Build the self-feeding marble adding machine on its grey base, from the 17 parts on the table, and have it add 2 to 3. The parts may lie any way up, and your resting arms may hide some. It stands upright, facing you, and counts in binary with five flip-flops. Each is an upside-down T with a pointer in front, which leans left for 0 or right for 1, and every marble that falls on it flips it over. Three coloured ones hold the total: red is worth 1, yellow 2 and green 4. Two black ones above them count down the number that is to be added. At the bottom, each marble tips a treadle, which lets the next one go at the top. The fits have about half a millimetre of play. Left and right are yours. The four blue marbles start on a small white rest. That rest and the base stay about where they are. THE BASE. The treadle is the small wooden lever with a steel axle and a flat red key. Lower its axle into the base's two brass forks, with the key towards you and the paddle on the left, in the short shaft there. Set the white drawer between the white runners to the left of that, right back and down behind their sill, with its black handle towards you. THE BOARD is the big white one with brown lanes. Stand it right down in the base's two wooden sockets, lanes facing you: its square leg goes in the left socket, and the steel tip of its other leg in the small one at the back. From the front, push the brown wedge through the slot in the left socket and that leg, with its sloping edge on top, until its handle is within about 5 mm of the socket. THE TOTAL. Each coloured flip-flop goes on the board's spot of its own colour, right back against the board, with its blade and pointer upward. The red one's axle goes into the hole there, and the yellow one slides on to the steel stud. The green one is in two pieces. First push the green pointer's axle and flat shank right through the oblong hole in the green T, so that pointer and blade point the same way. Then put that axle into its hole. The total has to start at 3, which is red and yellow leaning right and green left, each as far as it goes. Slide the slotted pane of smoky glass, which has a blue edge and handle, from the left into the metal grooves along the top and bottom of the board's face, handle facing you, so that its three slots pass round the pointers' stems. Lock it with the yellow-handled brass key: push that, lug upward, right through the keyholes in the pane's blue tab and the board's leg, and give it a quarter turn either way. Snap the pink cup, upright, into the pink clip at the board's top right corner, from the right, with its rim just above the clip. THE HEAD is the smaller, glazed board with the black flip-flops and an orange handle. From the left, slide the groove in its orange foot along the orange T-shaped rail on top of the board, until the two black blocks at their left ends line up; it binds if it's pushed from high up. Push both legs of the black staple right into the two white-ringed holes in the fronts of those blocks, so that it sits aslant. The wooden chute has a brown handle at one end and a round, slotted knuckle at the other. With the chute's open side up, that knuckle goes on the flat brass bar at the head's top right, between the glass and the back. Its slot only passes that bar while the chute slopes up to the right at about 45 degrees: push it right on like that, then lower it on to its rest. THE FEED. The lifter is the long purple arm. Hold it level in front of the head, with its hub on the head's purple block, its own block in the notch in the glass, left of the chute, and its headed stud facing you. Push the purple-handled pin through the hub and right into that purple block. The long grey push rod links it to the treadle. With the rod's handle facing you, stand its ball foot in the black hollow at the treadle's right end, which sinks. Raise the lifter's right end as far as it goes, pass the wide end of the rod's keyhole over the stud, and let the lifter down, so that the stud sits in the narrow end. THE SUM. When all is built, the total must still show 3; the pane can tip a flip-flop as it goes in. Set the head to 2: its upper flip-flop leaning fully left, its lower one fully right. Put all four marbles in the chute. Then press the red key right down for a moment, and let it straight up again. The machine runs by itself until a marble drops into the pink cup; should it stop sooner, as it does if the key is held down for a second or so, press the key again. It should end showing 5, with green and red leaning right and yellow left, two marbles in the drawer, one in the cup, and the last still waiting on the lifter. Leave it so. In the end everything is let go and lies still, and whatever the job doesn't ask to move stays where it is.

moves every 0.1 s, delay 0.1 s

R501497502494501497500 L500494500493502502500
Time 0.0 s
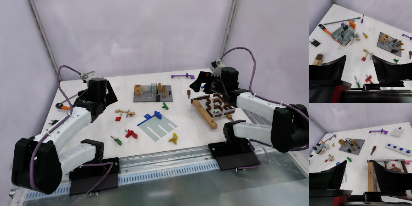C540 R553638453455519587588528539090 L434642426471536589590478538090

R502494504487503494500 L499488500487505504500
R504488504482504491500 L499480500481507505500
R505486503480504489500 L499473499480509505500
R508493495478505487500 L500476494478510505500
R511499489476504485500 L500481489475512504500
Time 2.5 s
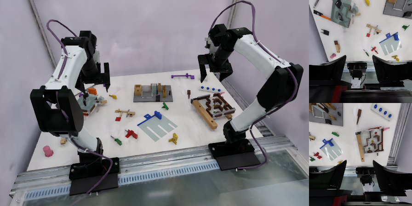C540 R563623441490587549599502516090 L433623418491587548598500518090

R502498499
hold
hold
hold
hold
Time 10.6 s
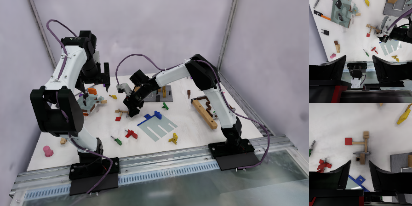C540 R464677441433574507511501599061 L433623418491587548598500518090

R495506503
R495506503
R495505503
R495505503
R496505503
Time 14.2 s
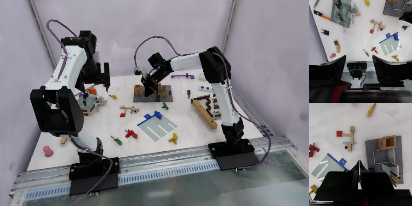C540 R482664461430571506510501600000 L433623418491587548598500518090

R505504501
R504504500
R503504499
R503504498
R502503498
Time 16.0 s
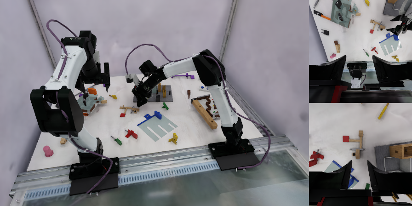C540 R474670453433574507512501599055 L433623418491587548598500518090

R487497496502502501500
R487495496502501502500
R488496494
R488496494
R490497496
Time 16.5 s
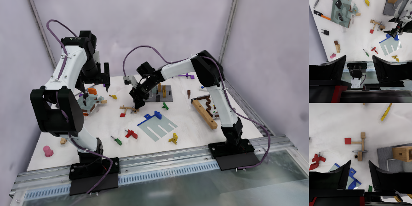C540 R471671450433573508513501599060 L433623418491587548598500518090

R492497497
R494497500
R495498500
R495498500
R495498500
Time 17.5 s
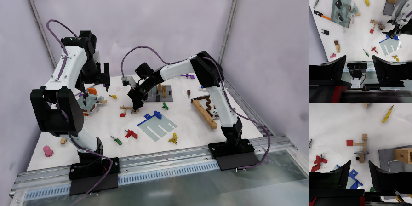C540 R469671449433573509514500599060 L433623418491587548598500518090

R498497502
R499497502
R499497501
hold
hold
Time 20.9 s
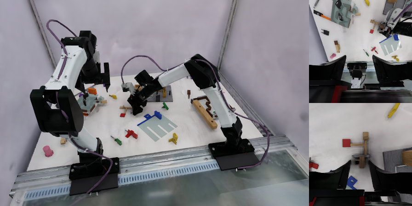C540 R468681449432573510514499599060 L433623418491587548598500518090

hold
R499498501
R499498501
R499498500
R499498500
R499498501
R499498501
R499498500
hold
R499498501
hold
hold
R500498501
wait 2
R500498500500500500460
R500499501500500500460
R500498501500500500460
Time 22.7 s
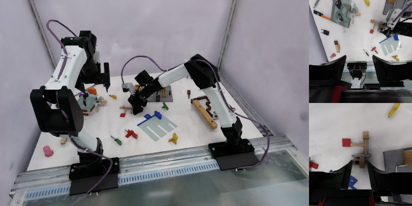C540 R468681449432573510514499599031 L433623418491587548598500518090

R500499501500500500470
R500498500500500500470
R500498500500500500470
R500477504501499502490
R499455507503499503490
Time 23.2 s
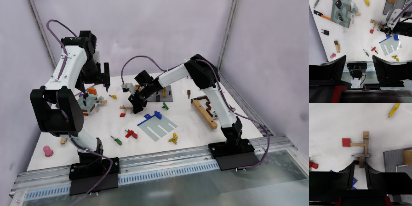C540 R468681449432573510514499599031 L433623418491587548598500518090

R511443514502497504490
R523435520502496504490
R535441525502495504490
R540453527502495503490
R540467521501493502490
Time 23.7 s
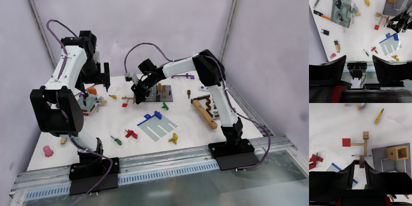C540 R474666457431571512514498599031 L433623418491587548598500518090

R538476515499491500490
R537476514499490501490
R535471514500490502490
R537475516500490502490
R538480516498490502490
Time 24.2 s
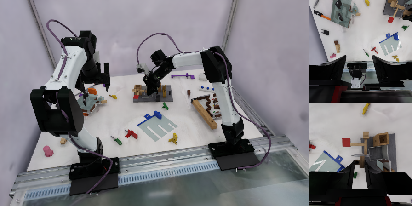C540 R490661469432573508510498599031 L433623418491587548598500518090

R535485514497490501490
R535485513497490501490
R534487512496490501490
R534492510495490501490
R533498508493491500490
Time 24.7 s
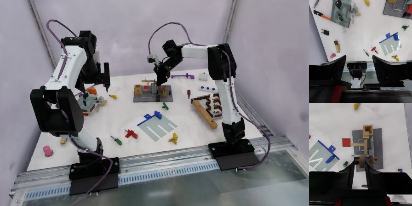C540 R502652479430571508506495600031 L433623418491587548598500518090

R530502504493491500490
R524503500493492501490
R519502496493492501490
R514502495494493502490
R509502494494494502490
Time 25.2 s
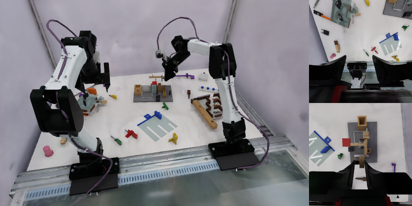C540 R513649486431572504502496600031 L433623418491587548598500518090

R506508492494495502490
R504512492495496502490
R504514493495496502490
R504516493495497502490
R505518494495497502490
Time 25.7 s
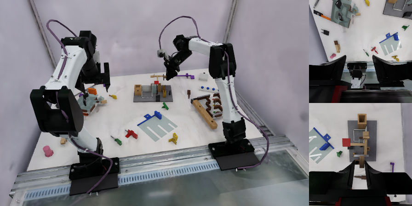C540 R515649487431573503499495600031 L433623418491587548598500518090

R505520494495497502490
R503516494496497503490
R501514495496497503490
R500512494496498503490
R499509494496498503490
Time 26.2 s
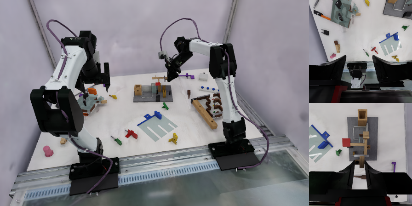C540 R516652487432573502499496600031 L433623418491587548598500518090

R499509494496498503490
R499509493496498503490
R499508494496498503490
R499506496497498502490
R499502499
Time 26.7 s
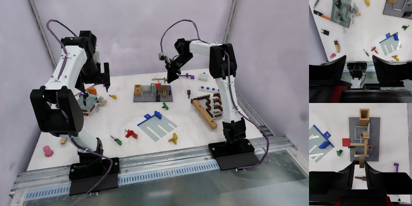C540 R516654485431572499498499600031 L433623418491587548598500518090

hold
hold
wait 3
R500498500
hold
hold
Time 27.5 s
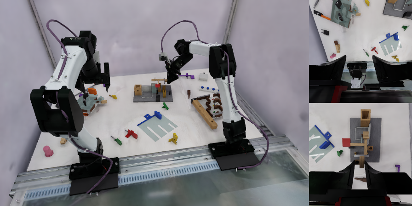C540 R516654485430571498496500600031 L433623418491587548598500518090

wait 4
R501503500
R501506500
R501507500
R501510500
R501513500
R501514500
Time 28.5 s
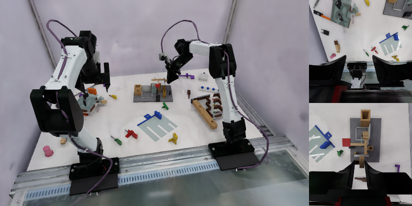C540 R516654485430571498496500600031 L433623418491587548598500518090

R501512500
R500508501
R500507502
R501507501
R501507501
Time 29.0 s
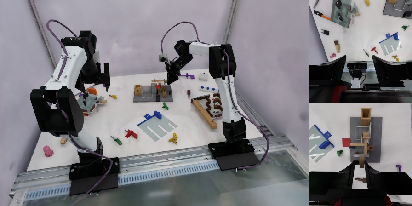C540 R516656485430571497496500600031 L433623418491587548598500518090

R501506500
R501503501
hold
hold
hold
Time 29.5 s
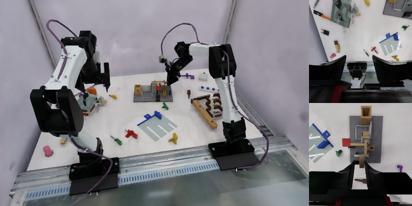C540 R516658485430571498496500600031 L433623418491587548598500518090

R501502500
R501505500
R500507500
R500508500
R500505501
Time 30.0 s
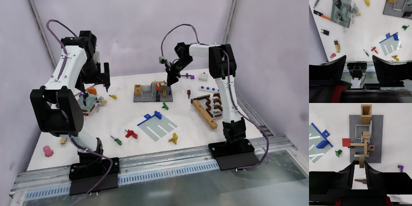C540 R516659485430571498497500600031 L433623418491587548598500518090

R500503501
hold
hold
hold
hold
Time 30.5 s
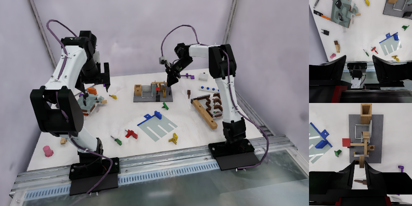C540 R516660485430571498497499600031 L433623418491587548598500518090

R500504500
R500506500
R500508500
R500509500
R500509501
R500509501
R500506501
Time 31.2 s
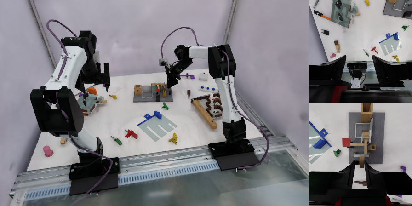C540 R516662485430571498497500600031 L433623418491587548598500518090

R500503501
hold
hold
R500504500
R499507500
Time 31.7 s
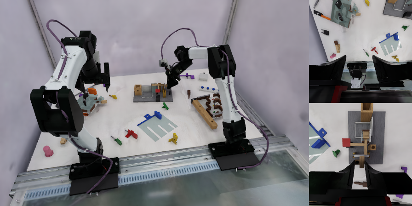C540 R516664485430571498497500600031 L433623418491587548598500518090

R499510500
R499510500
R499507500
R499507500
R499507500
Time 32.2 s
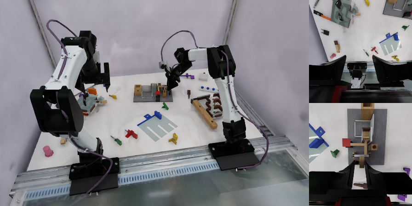C540 R516667485430571498497500600031 L433623418491587548598500518090

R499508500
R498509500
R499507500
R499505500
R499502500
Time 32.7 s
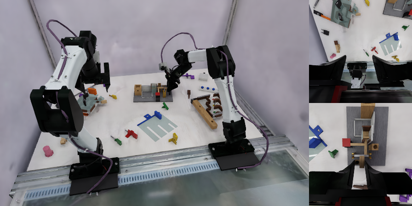C540 R516669485430571498497500600031 L433623418491587548598500518090

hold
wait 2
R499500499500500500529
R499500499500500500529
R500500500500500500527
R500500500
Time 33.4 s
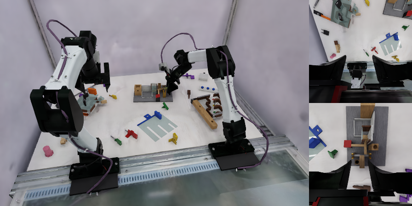C540 R516670485430571498497499600057 L433623418491587548598500518090

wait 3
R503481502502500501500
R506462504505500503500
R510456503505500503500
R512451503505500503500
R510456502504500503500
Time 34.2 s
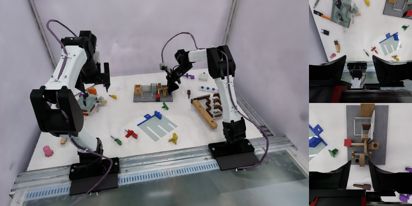C540 R518668486430571498497500600058 L433623418491587548598500518090

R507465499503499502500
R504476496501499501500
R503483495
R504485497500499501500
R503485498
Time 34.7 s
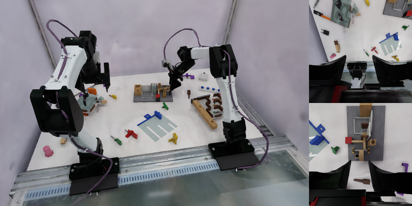C540 R521664486430572498498500600058 L433623418491587548598500518090

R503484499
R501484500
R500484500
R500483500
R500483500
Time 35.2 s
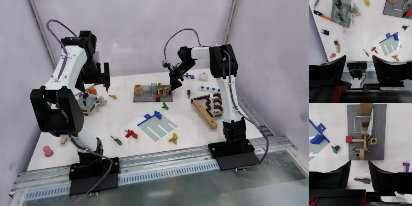C540 R521665485431572498498501600058 L433623418491587548598500518090

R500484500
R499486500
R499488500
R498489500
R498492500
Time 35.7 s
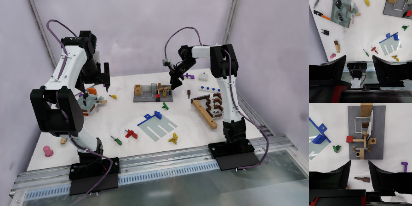C540 R522662485430572498497500600058 L433623418491587548598500518090

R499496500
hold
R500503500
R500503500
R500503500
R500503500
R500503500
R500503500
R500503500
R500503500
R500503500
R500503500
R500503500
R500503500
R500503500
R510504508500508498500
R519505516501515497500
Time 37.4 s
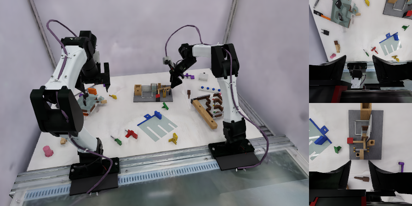C540 R521660485429571499497499600058 L433623418491587548598500518090

R527506523501522498531
R534503529502527497531
R534495533504529498522
R532490535505530499500
R531490535505530499500
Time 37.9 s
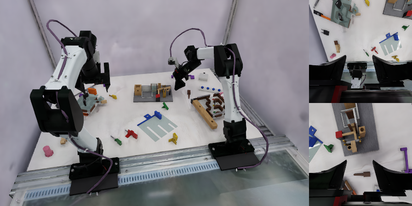C540 R531664493432572515523502597089 L433623418491587548598500518090

R532492534505530499500
R533494534505531499500
R534495534504531499500
R534501534503532499500
R535508534502532499500
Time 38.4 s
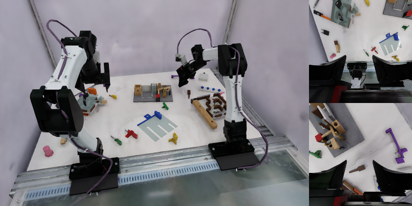C540 R540665501440572534550501586089 L433623418491587548598500518090

R535510535502532499500
R536509537502532498500
R536506540503532499500
R536505541503532499500
R537504542504533499500
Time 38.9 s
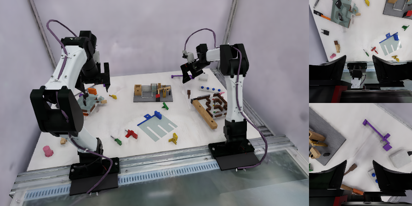C540 R551667511454572552575501566089 L433623418491587548598500518090

R537501542505533499500
R538501540505533499500
R539503539504533499500
R540507534501533498500
R541510530499534497500
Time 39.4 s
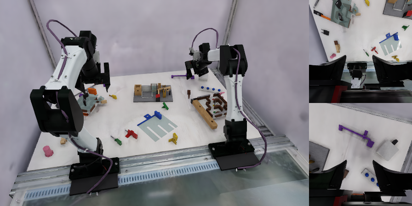C540 R562667523473572564593501538089 L433623418491587548598500518090

R542511528499534497500
R542511526499534497500
R542512525499533497500
R540511522500531497500
R534510517500526497500
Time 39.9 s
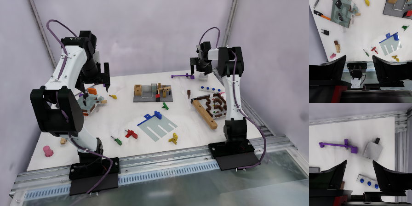C540 R574669535497572570600501503089 L433623418491587548598500518090

R530508513500524497500
R527506512500521497500
R525505512501519497500
R523506510501517497500
R520507506500514497500
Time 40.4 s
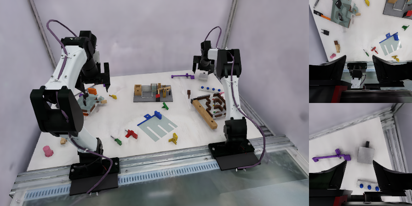C540 R579670540509571569599502485089 L433623418491587548598500518090

R519503508501514497500
R518498510502515497500
R517498509502513497500
R515501506502511496500
R513506502500509496500
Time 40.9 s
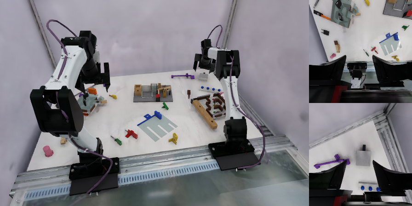C540 R581667542514570570597503477089 L433623418491587548598500518090

R513508501500508496500
R512508501500507496500
R512507502500506496500
R510507502500506497500
R508504502500504498500
